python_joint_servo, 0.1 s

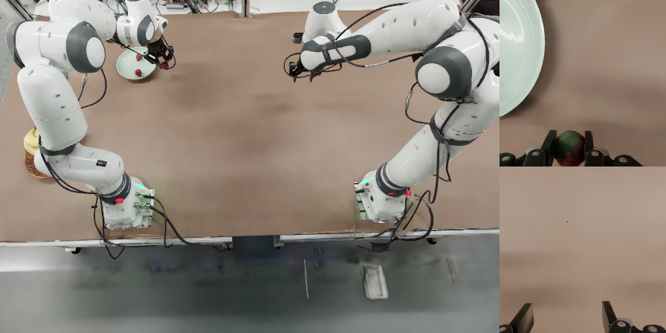R joints 32 7 1 -129 0 138 33, 446 -227 148, 0 1 -100, 1 -100 -1, 63. L joints -12 27 0 -113 0 141 -28, 602 403 78, 0 1 -100, 27 -96 -1, 26. Camera -312 24 1131, 35 -1 -94, -3 -100 0
right.servo_j([0.558, 0.130, 0.018, -2.252, 0.004, 2.404, 0.569])
right.gripper.move(0.063)
left.servo_j([-0.217, 0.464, 0.000, -1.970, -0.008, 2.454, -0.489])
left.gripper.move(0.026)

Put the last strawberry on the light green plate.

right.gripper.move(0.064)
left.servo_j([-0.142, 0.457, 0.000, -1.954, -0.019, 2.428, -0.351])
left.gripper.move(0.000)
